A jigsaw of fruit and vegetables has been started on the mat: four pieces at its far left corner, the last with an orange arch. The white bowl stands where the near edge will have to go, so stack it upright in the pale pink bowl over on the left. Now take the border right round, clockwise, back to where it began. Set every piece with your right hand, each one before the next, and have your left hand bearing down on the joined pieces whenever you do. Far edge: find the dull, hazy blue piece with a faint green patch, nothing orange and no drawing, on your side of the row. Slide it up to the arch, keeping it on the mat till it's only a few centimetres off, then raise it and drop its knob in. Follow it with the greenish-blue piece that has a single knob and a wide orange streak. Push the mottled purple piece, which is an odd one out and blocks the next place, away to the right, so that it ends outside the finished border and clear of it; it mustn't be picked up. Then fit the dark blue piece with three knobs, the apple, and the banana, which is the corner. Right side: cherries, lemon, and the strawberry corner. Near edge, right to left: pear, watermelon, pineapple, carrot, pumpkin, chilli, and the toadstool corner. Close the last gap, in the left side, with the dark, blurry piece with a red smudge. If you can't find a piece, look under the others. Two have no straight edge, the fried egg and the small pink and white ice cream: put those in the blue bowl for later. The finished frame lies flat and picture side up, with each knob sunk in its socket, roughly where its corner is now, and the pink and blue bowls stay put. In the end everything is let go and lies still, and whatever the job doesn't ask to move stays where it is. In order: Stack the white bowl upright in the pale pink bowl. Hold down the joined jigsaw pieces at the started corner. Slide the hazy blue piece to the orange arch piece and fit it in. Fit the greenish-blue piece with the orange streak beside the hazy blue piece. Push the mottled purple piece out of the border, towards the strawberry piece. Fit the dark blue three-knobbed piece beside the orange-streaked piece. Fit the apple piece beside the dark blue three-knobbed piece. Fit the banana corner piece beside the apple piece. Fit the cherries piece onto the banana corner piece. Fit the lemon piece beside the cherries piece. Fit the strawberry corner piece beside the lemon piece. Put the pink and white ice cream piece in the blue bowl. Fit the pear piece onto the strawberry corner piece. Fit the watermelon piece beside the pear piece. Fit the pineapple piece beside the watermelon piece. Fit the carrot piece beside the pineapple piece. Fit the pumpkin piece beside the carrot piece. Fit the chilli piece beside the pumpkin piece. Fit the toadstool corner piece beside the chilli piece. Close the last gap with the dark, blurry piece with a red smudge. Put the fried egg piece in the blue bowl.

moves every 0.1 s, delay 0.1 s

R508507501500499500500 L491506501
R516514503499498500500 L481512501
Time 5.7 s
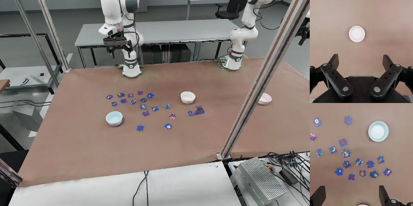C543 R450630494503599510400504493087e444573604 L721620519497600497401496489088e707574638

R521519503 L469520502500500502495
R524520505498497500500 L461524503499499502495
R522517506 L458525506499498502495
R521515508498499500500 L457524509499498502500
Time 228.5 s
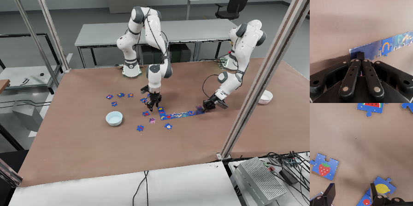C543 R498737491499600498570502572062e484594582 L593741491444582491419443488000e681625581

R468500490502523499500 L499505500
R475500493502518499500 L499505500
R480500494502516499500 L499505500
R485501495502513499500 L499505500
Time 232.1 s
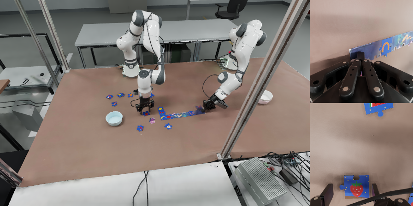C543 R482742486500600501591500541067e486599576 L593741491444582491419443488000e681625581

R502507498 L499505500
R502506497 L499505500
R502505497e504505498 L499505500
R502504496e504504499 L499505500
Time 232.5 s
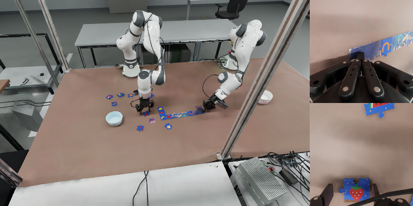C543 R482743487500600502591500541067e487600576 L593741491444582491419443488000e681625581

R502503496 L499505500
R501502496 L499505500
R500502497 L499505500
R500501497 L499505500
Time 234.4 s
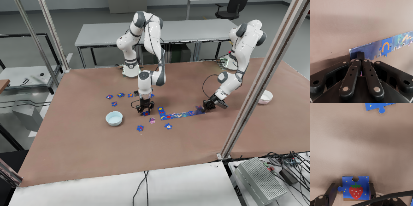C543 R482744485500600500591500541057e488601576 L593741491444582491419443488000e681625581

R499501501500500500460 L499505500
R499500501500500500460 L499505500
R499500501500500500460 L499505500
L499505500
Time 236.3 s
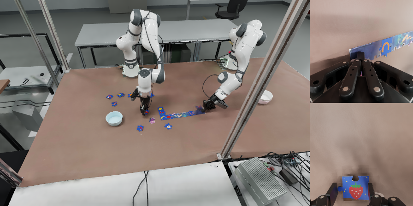C543 R482740486498600500521500598053e482597576 L593741491444582491419443488000e681625581

R504488501501427498490 L499505500
R504488501500427498490 L499505500
R504488501500434498490 L499505500
R503488501500441499490 L499505500
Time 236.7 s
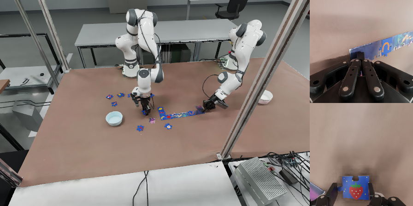C543 R482740486499600500447499585053e476595573 L593741491444582491419443488000e681625581

R512486509500453499490 L499505500
R521485517500463499490 L499505500
R529485524500469499490 L499505500
R532486527499471499490 L499505500
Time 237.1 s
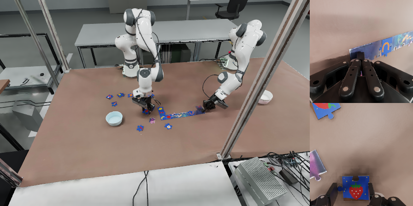C543 R486740488499600501413499550053e473593573 L593741491444582491419443488000e681625581

R532486528499472499490 L499505500
R530487529499473500490 L499505500
R530487529499473500490 L499505500
R530487528499473500490 L499505500
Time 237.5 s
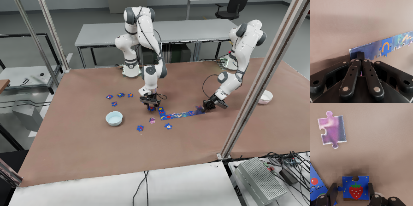C543 R495740496500600501403500523053e473591576 L593741491444582491419443488000e681625581

R530487527499474500490 L499505500
R527488524499476500490 L499505500
R520488518499481500490 L499505500
R516489514499484500490 L499505500
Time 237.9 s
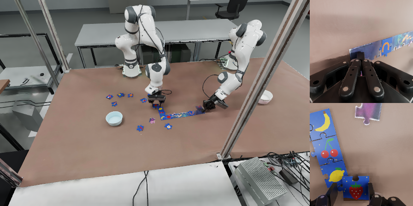C543 R503740504500600501400500500053e474589579 L593741491444582491419443488000e681625581

R513490511499486500490 L499505500
R512491509498488500490 L499505500
R509491507498491500490 L499505500
R507493506498493500490 L499505500
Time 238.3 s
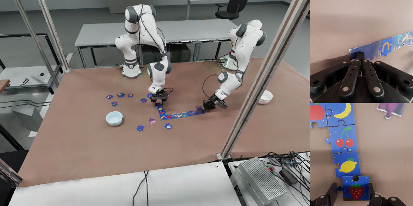C543 R508740508500600501401500485053e474589580 L593741491444582491419443488000e681625581

R506495504499494500490 L499505500
R505497503499495500490 L499505500
R505498502499495500490 L499505500
R505500501499496500490 L499505500
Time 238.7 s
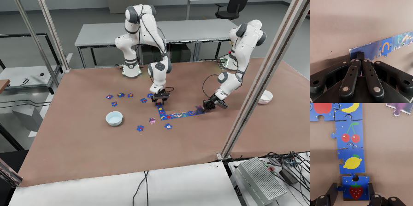C543 R509741510500600501402500480053e475589580 L593741491444582491419443488000e681625581

R504499500499497500490 L499505500
R504498498 L499505500
R503498497e501500501 L499505500
R503497496 L499505500
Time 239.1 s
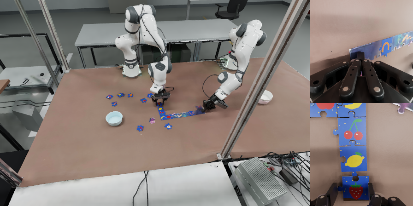C543 R510742511500600501402500478053e475589580 L593741491444582491419443488000e681625581

R503497496 L499505500
R503497496 L499505500
R502497496 L499505500
R502497497 L499505500
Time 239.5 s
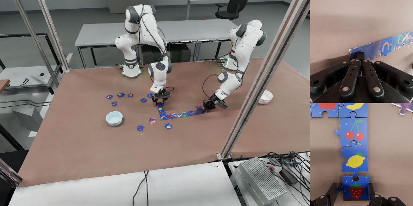C543 R510742511500600501403500478053e475589581 L593741491444582491419443488000e681625581

R501497497 L499505500
R501497498 L499505500
R501497498 L499505500
R501498498 L499505500
R500498499 L499505500
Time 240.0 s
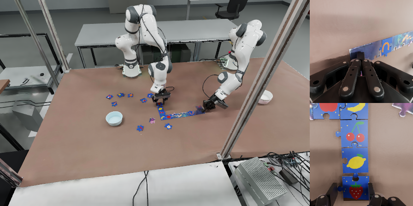C543 R510741510500600500403500477053e475589581 L593741491444582491419443488000e681625581

L499505500
L499505500
L499505500
L499505500
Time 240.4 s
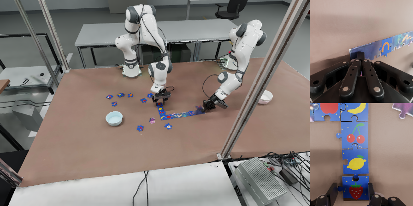C543 R511741510500600500403500477053e475589581 L593741491444582491419443488000e681625581

R500501501 L499505500
R500503501 L499505500
R500505501 L499505500
R500507501 L499505500
R500507501 L499505500
R500507501 L499505500
R500507501 L499505500
R500507501 L499505500
R500506501 L499505500
R501504500 L499505500
R502502499 L499505500
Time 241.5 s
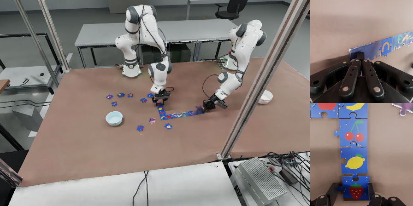C543 R510743511499600500403499477053e476590580 L593741491444582491419443488000e681625581

R503500498 L499505500
R503500498 L499505500
R502500499 L499505500
L499505500
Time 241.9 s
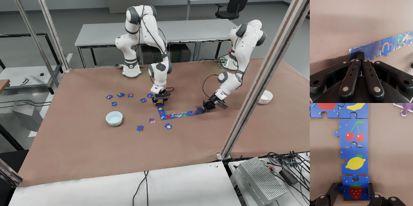C543 R510743510499600500403499477053e476590580 L593741491444582491419443488000e681625581

L499505500
L499505500
L499505500
L499505500
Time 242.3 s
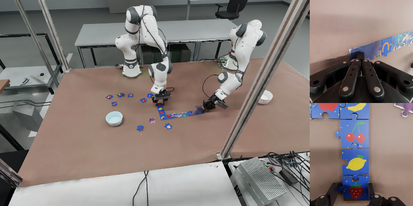C543 R510743510499600500403499477053e476590580 L593741491444582491419443488000e681625581

L499505500
R500499500500500500514 L499505500
R500499500500500500509 L499505500
R500499500500500500509 L499505500
R500499500 L499505500
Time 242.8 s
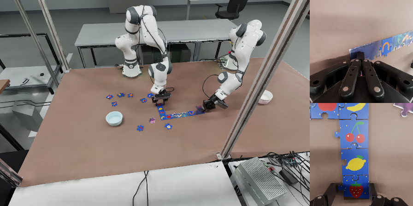C543 R510743510499600500403499477061e476590580 L593741491444582491419443488000e681625581

R500499500 L499505500
R500499500 L499505500
R500499501 L499505500
R500499500 L499505500
R500499500 L499505500
R500499501 L499505500
R496490507500503500500 L499505500
R491482514500505500500 L499505500
R482479526500509500500 L499505500
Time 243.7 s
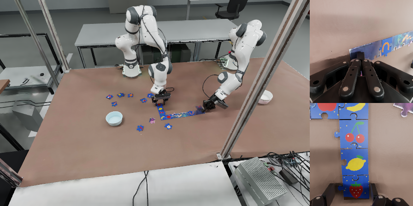C543 R510743510500600500403500478062e476590580 L593741491444582491419443488000e681625581

R474479539500512500500 L499505500
R468480548500513500500 L499505500
R467485553500514500500 L499505500
R468489553499514500500 L499505500
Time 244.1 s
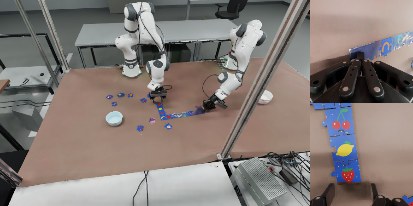C543 R505739517500600500401500488062e472585585 L593741491444582491419443488000e681625581

R470493549499514500500 L499505500
R478494538499510500500 L499505500
R482495532500508500500 L499505500
R485496527500507499500 L499505500
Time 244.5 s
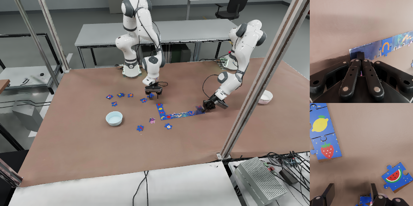C543 R497739528499600500400499500062e467581590 L593741491444582491419443488000e681625581

R486497525499507499500 L499505500
R487497523499506499500 L499505500
R489497521499506500500 L499505500
R493495517499504499500 L499505500
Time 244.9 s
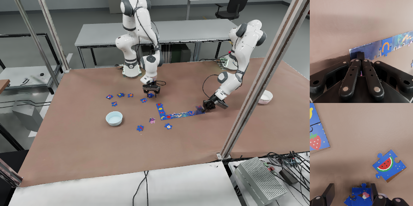C543 R493740533499600500400499506062e466580592 L593741491444582491419443488000e681625581

R494494515499504499500 L499505500
R494494515500504499500 L499505500
R494495516500504499500 L499505500
R494495517500504499500 L499505500
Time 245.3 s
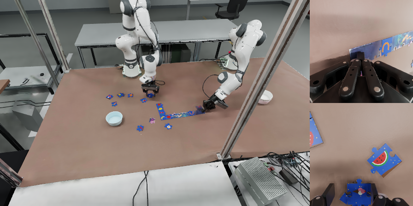C543 R491740535499600500400499509062e465579593 L593741491444582491419443488000e681625581

R494495516499503499500 L499505500
R496495513 L499505500
R498494511 L499505500
R499494510 L499505500
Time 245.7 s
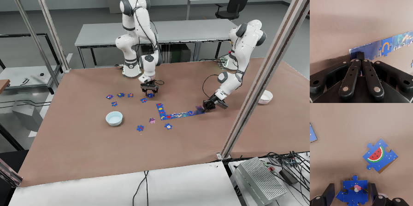C543 R490741537499600500401499511062e465579593 L593741491444582491419443488000e681625581

R500493509 L499505500
R500493509 L499505500
R500494508 L499505500
R499495506 L499505500
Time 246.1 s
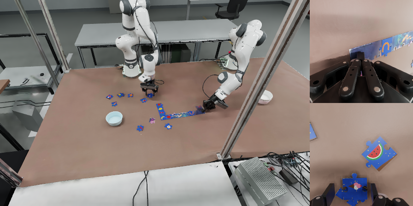C543 R490740538500600500401500512062e464578594 L593741491444582491419443488000e681625581

R499497503 L499505500
L499505500
L499505500
R500502498 L499505500
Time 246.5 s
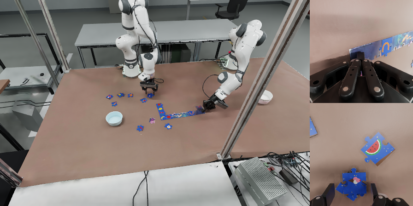C543 R490739540501600500401501512062e462577596 L593741491444582491419443488000e681625581

R500502498 L499505500
R500502498 L499505500
R500502498 L499505500
R500502498 L499505500
R500502498 L499505500
R500502498 L499505500
R500502498 L499505500
R500502498 L499505500
R500502498 L499505500
R500502498 L499505500
R500502498 L499505500
R500502498 L499505500
R500502498 L499505500
L499505500
L499505500
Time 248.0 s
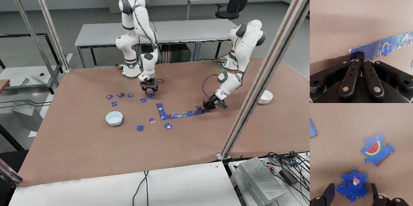C543 R490739540500600500401500512062e463577596 L593741491444582491419443488000e681625581

L499505500
L499505500
L499505500
L499505500
R500501501 L499505500
R500502501 L499505500
R500505501 L499505500
R500507501 L499505500
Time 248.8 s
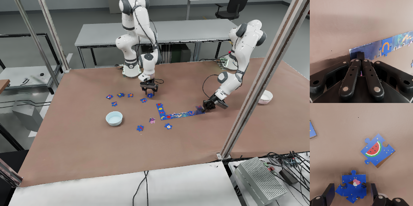C543 R490739539500600500401500512062e463578595 L593741491444582491419443488000e681625581

R500508501 L499505500
R499508501 L499505500
R499506500 L499505500
R499505499 L499505500
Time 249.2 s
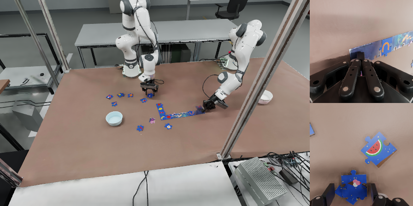C543 R490741540500600499401500513062e465579594 L593741491444582491419443488000e681625581

R499503499 L499505500
R499503499 L499505500
R499502499 L499505500
L499505500
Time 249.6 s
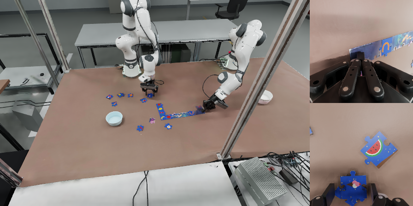C543 R490742540499600499401499513062e466579593 L593741491444582491419443488000e681625581

L499505500
L499505500
L499505500
L499505500
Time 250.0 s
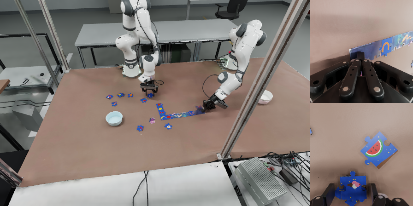C543 R490743540500600500401500512062e466579593 L593741491444582491419443488000e681625581

L499505500
L499505500
L499505500
L499505500
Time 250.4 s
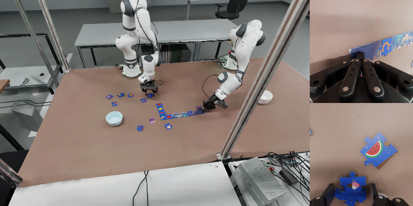C543 R490743539500600500401500512062e466579593 L593741491444582491419443488000e681625581

L499505500
L499505500
R500500500500500500494 L499505500
R500500500500500500494 L499505500
R500500500500500500492 L499505500
L499505500
R500500500500500500495 L499505500
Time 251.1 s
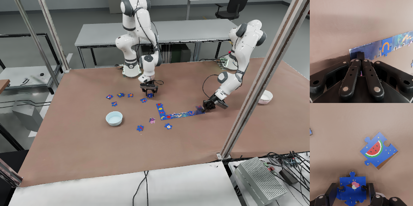C543 R490743540500600500401500512055e466579593 L593741491444582491419443488000e681625581

L499505500
R500500500500500500494 L499505500
L499505500
R500500500500500500494 L499505500
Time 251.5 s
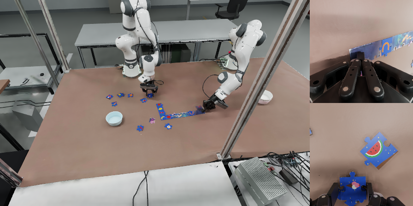C543 R490743540500600500401500512049e466579593 L593741491444582491419443488000e681625581

L499505500
R500500500500500500494 L499505500
L499505500
R500500500500500500489 L499505500
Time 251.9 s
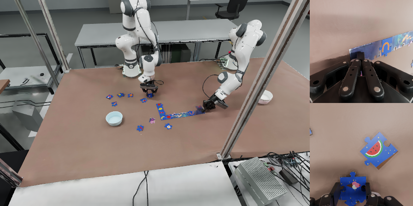C543 R490743539500600500401500512044e466579593 L593741491444582491419443488000e681625581

R500500500500500500490 L499505500
R500500500500500500490 L499505500
R500500500500500500490 L499505500
L499505500
L499505500
L499505500
L499505500
L499505500
L499505500
R494491493 L499505500
R488483486 L499505500
R479480476 L499505500
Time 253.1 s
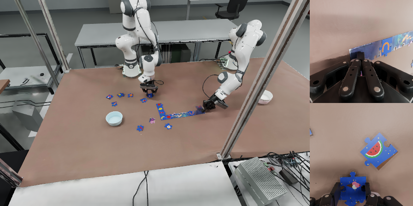C543 R489742539500600499401500513044e465579593 L593741491444582491419443488000e681625581

R472478471 L499505500
R468478469 L499505500
R475482478 L499505500
R474483478 L499505500
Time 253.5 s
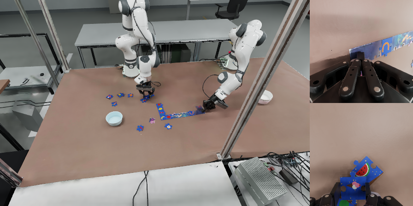C543 R482739529500600498401500513044e463579592 L593741491444582491419443488000e681625581

R474483477 L499505500
R471482473 L499505500
R475484479 L499505500
R473485477 L499505500
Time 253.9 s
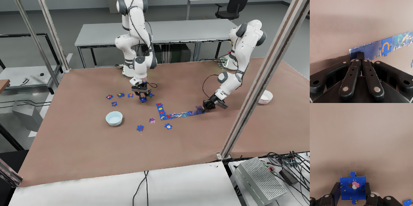C543 R475736520501600498401501513044e460579590 L593741491444582491419443488000e681625581

R472486476502498501490 L499505500
R469486471502498501490 L499505500
R474489477502498502490 L499505500
R472491475503499502490 L499505500
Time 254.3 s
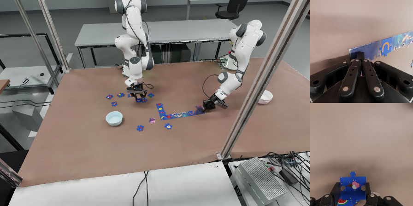C543 R469733513502600498401502513044e457579589 L593741491444582491419443488000e681625581

R470492474503499502490 L499505500
R466491469503499502490 L499505500
R471493475503499502490 L499505500
R471494474503499502490 L499505500
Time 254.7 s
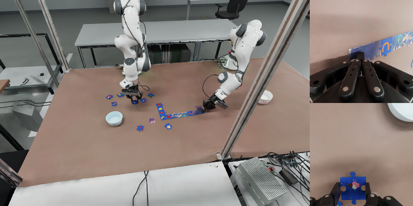C543 R460730503502600498401502512044e456580586 L593741491444582491419443488000e681625581

R471495473502499502490 L499505500
R468494469 L499505500
R474496475 L499505500
R472497474503500501490 L499505500
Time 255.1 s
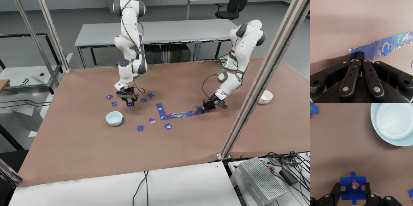C543 R452728494501600497401501511044e455582582 L593741491444582491419443488000e681625581

R472499472503501501490 L499505500
R469499467 L499505500
R474500473 L499505500
R473500472 L499505500
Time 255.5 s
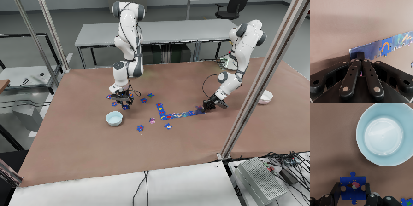C543 R444727486500600498401500512044e455585576 L593741491444582491419443488000e681625581

R472500470 L499505500
R470499468 L499505500
R469499466 L499505500
R468499465 L499505500
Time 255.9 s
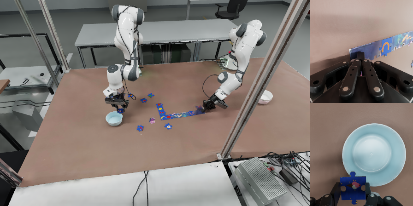C543 R436728477500600498401500512043e454589570 L593741491444582491419443488000e681625581

R473500469 L499505500
R477501473 L499505500
R486509482 L499505500
R492516489 L499505500
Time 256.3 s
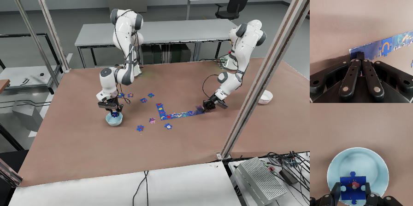C543 R428728468499600498401500512043e452594564 L593741491444582491419443488000e681625581

R497514495 L499505500
R499515497 L499505500
R499512497 L499505500
R498511497 L499505500
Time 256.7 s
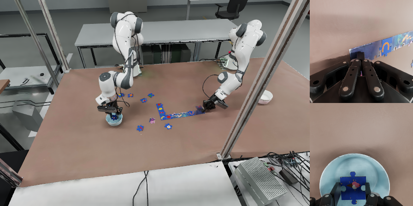C543 R427734466500600500401500512043e452598560 L593741491444582491419443488000e681625581

R497509497 L499505500
R497508496 L499505500
R497507496 L499505500
R497506496 L499505500
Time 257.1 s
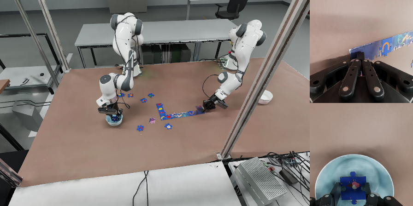C543 R427738467500600500401500512043e452600558 L593741491444582491419443488000e681625581

R497506496 L499505500
R497505496 L499505500
R497502496 L499505500
R497500496 L499505500
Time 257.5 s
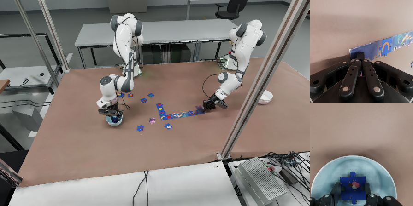C543 R427740467500600500401500512043e452602557 L593741491444582491419443488000e681625581

R498498496 L499505500
R498497497 L499505500
R498497497 L499505500
R499498499 L499505500
